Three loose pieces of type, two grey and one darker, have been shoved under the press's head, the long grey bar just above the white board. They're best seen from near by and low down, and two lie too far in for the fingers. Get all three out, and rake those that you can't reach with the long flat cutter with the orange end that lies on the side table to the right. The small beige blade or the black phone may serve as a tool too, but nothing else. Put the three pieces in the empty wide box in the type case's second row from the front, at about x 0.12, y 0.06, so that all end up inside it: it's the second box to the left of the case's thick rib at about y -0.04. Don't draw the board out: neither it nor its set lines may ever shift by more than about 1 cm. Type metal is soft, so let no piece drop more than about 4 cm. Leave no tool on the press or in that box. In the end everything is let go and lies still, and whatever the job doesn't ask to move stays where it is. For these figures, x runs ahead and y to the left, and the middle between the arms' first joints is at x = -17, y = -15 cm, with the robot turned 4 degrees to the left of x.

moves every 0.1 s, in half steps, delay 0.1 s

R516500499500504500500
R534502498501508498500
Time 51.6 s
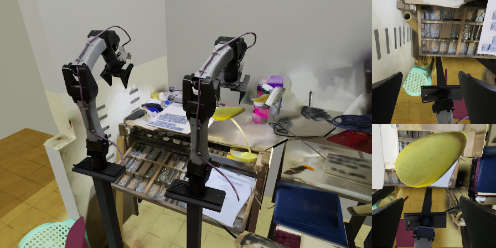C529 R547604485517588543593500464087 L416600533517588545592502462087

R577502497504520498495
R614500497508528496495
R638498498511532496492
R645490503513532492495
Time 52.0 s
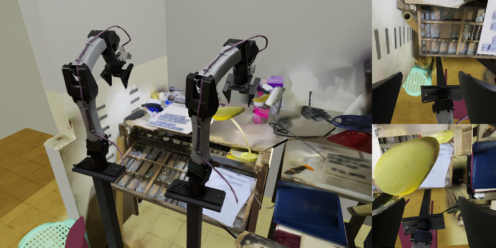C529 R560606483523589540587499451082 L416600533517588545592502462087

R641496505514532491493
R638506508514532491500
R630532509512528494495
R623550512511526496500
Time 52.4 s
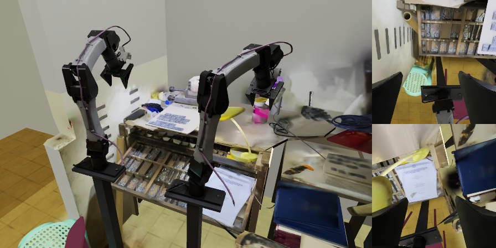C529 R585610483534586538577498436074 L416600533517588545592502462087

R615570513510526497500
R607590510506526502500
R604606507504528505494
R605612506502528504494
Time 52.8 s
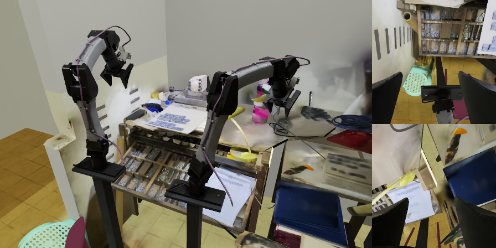C529 R606621486543582538568498427071 L416600533517588545592502462087

R606610504503530502494
R606606504503530502500
R605610503503532502500
R607606507503532500500
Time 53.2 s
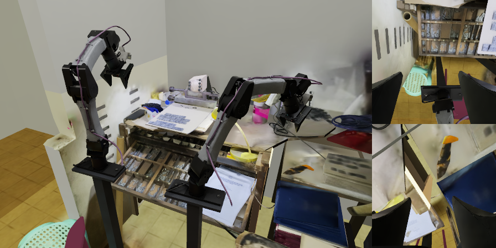C529 R623641488547582533558499419064 L416600533517588545592502462087

R605598513505526496495
R601592518508520496495
R590598519510516497500
R582606521508514499500
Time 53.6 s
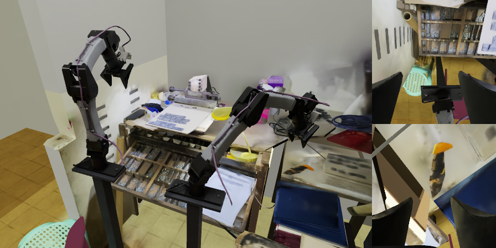C529 R638663490549583528549500413059 L416600533517588545592502462087

R569608521507512500500
R563602522507510498500
R551580518508508496500
R542560514506506495500
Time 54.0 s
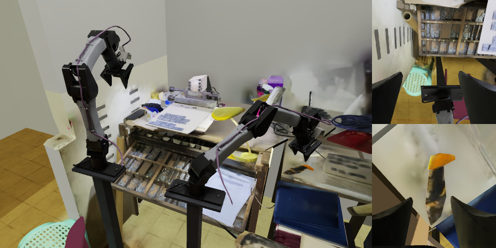C529 R646685493548584526546502411059 L416600533517588545592502462087

R534530511506506495500
R533512509508506493500
R530496507508506493500
R525488506508506493500
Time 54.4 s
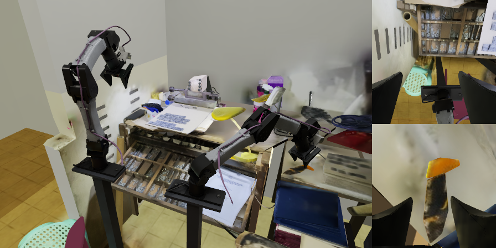C529 R649693494547584526546502411059 L416600533517588545592502462087

R522488504505506494500
R520488503505504494500
R520488503505504494500
R519490501505504496500
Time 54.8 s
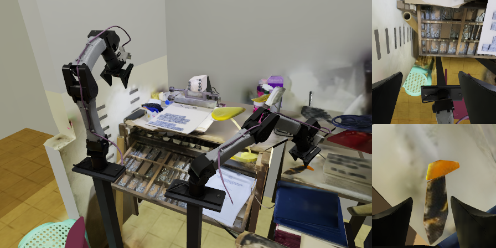C529 R649693494548583527545502411059 L416600533517588545592502462087

R516492502504504498500
R510496500
hold
R497506500
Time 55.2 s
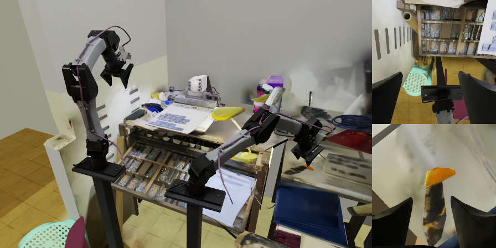C529 R652691494551582528544503410059 L416600533517588545592502462087

R497504500
hold
hold
R500496503
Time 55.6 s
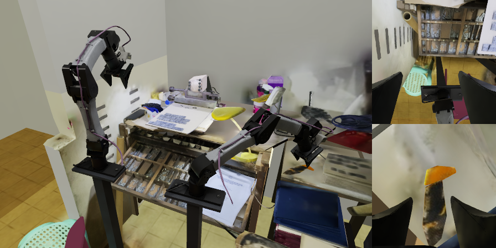C529 R652692494550582527543503410059 L416600533517588545592502462087

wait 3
R502506501
R502512501
R506528499500500497494
R510542500500502497494
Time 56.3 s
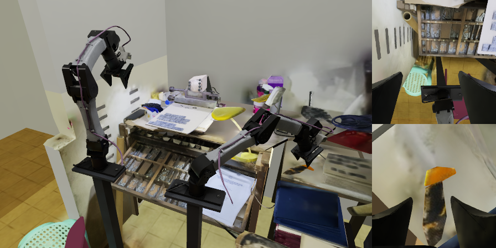C529 R652692494551582527544503410058 L416600533517588545592502462087

R507550498
R501554496
R504536495
R507516498
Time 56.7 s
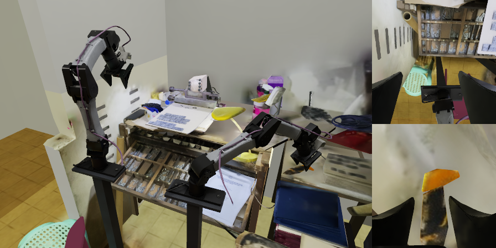C529 R653699495550582527543503410054 L416600533517588545592502462087

R504514498
R501516496
R501514496
R501514496
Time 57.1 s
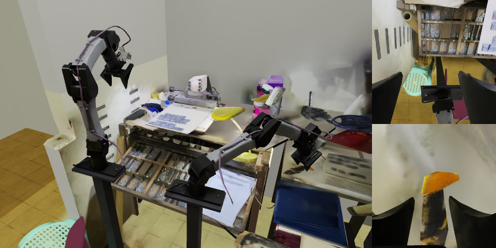C529 R654699495551581528543503410054 L416600533517588545592502462087

R501514496
R501514496
R499514494
R498514496
R496514495
R496514495
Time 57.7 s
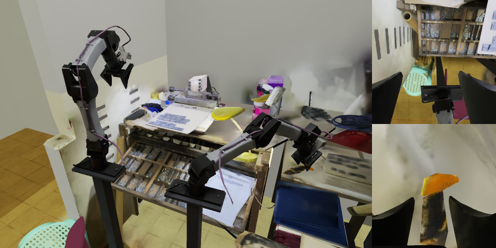C529 R654699495552581528543503410054 L416600533517588545592502462087

R496514495498500503460
R496514495498500503460
R492512501502498504465
R488510506502496504469
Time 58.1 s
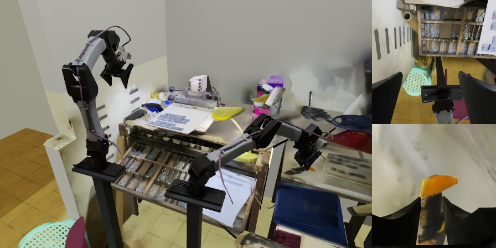C529 R656700493554580526542501409033 L416600533517588545592502462087

R486512505501496506469
R486512505501496506468
R488512506
R488510506
R489510504
R489510504
R489510504
R489510504
R489510504
R488510506
R489510504
R489510504
R489498504
R489488504
R488466503
R489442504
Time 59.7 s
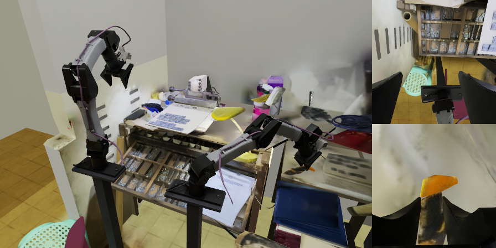C529 R655700493553581526542502409033 L416600533517588545592502462087

R490432503
R496420505
R504422505503500492490
R508424506504500491490
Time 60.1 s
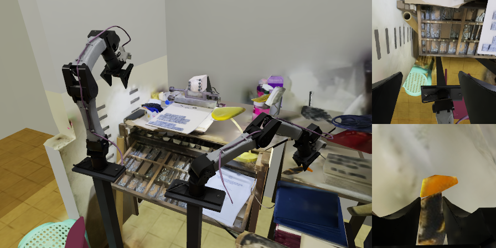C529 R652700492548584525542503409033 L416600533517588545592502462087

R508424506503500490490
R510426507503500490490
R512424507503500490490
R514424505503500490490
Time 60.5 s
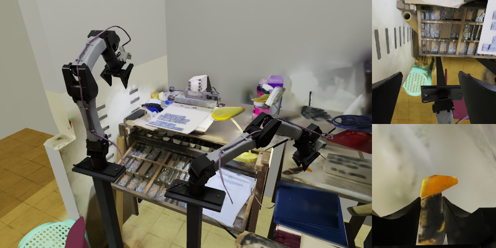C529 R651700492547584525542503409033 L416600533517588545592502462087

R515426506504500488490
R520428507505500486490
R521432508505500486490
R520448507504500488490
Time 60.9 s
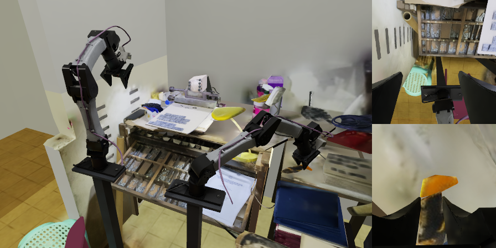C529 R651695492548584525542503409033 L416600533517588545592502462087

R512474504502500494490
R504498501
R502508501
R502508501
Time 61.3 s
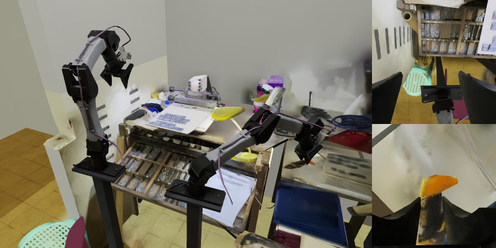C529 R653690493551582527543503410033 L416600533517588545592502462087

R503508500
R503506500
R500508500
R498514499
R497516498
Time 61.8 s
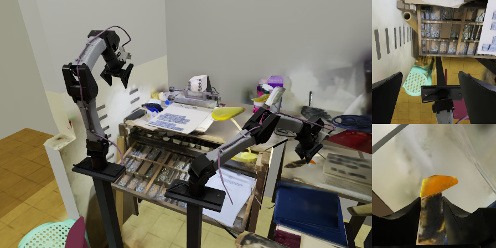C529 R654688493552581527543503410033 L416600533517588545592502462087

R498514499
R497514498
R498516499
R496518499
R496516499
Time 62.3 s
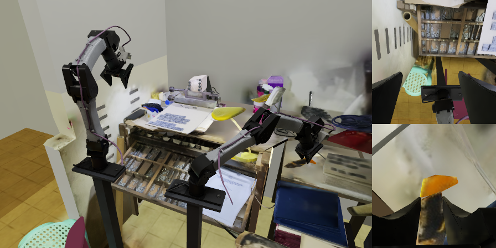C529 R654689493552581527543503410033 L416600533517588545592502462087

R498510499
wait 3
R494484498
R488468496
R470426490
R455382484
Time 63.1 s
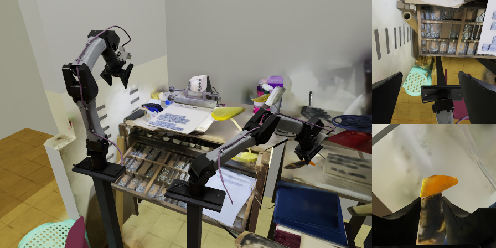C529 R652691493550583526543503410033 L416600533517588545592502462087

R454322486503500492490 L514504505505498496485
R462280491506500485490 L527508510510496493485
R451278496507498483490 L557516517520492483460
R434300498507496488490 L580516517528488476467
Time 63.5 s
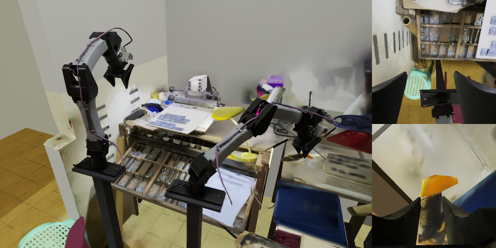C529 R645672489548584525542503410033 L419602536519586548592501461066

R412332505503490492490 L591514505529486467481
R399350512502484494490 L588514498527482463500
R390356518500480493490 L584516490521482458500
R389350520502478491490 L581518485518482456500
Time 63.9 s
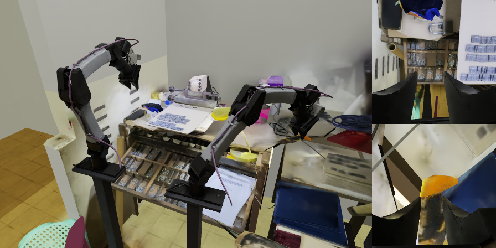C529 R633648489549583528546503411033 L436605540532570563592493462041

R389346515503478490490 L577518477514484454500
R390346514504478488490 L574516470513486452500
R393344518507478488490 L567512463510488450500
R395338522509478484490 L561510461507490450500
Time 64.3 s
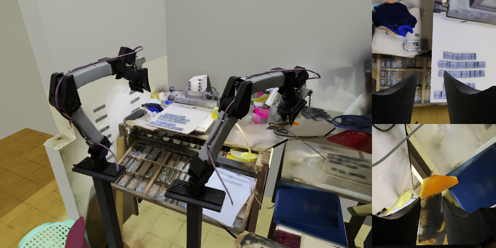C529 R616630490545584530555501416033 L451608537545553572589475462041

R384348529514478485490 L555510456502494450500
R373362533516478489490 L552510454501496448500
R359390540518478496490 L546510447499498447500
R350412548522478501490 L543510445498498449500
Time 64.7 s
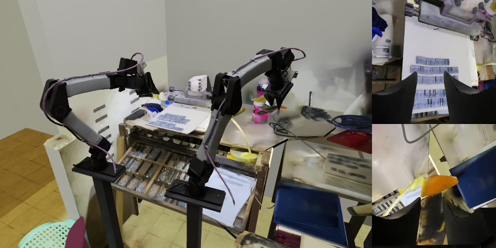C529 R600612495543582537564500423033 L462610530558534574579455459041

R340430551523480509490 L534510443495500449500
R332448545521482515490 L529510444492502450500
R332466545520486520490 L521510448490504453500
R332476545519490524490 L516508452489504457500
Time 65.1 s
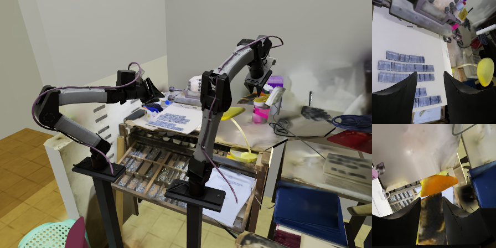C529 R577602505536579549574508433033 L470611521568516572562436455041

R334484546522504531490 L509506464491502468500
R338490547525516536490 L505504476492500477500
R341496547526526542490 L500500490495498486500
R345500542526532546490 L496498495496496492500
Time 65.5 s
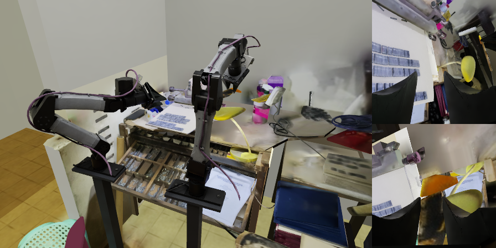C529 R551602516523578558574525438033 L472612515572508569550426456041

R355508542524536545490 L497496498498498493500
R361516539523536547490 L496496499499498494500
R383530533517534537490 L496498499
R402538525512530531490 L496498499
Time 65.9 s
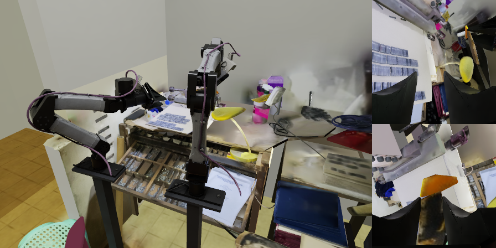C529 R526606528514574565560546435033 L472612515572507569549424457041

R419548522509526524490 L496498499
R427552521509522522490
R435550517509520519490
R442546514508518516490
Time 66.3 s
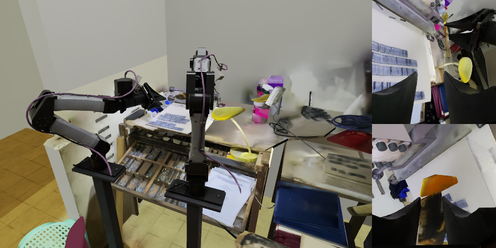C529 R511615536511573568549556433033 L472612515571506570549424457041

R458534506506516512490
R471526499503514510490
R486516492501510506490
R493510490500508503490
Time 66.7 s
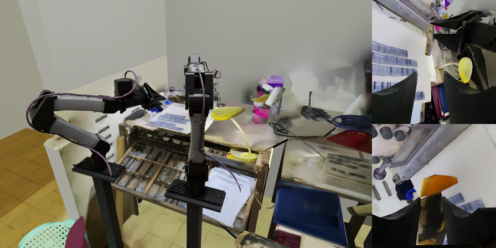C529 R505620539510571570542561433033 L472612515571506570549424457041

R497508488
R495506486
R494506488
R494506488
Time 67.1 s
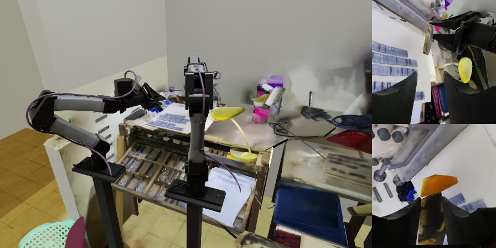C529 R505621540511571570540561432033 L472612515571506570548424457041

R496500489
R499492492
R499486494
R499486494
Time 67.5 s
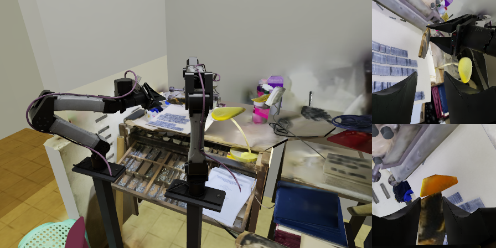C529 R504623539512572569539560430033 L472612515571506570548424457041

R500490497
hold
hold
hold
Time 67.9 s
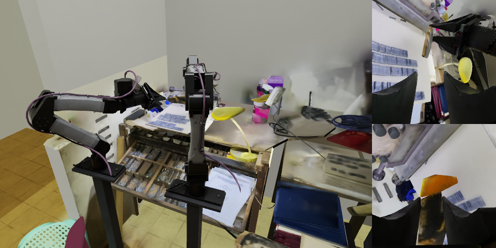C529 R504621538512570570539562431033 L472612515571506570548424457041

L505504504501500498500
L510508510502502497500
L521520523503506492500
L531534533503510490500
L540546540498510496493
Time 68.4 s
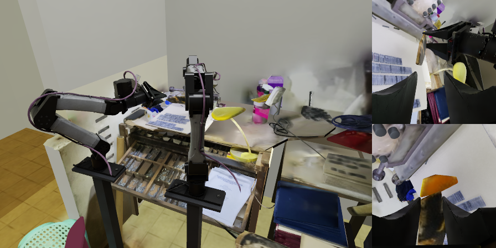C529 R504621538512570570539562431033 L473609517571496570542422453041

L550544537494512501493
L551526532496510502493
L549508534497508500500
L538484526501506498500
